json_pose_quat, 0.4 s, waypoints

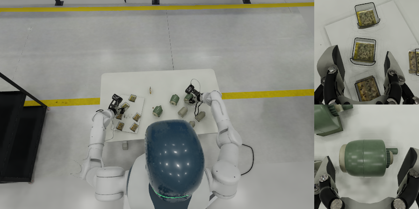R 606 -234 57, 42 49 -77, 76 -65 0, 108. L 538 284 71, 67 -45 -60, -56 -83 0, 71. Camera -5 60 1298, 41 -3 -91, -3 -100 2
{"right": {"position": [0.606, -0.234, 0.057], "rotation": [0.144, -0.854, -0.392, -0.310], "gripper": 0.108}, "left": {"position": [0.538, 0.284, 0.071], "rotation": [0.131, 0.855, -0.260, 0.429], "gripper": 0.071}}

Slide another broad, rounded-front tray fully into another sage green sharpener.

{"right": {"position": [0.606, -0.221, 0.109], "rotation": [0.145, -0.848, -0.406, -0.308]}, "left": {"position": [0.539, 0.285, 0.073], "rotation": [0.131, 0.855, -0.259, 0.431]}}
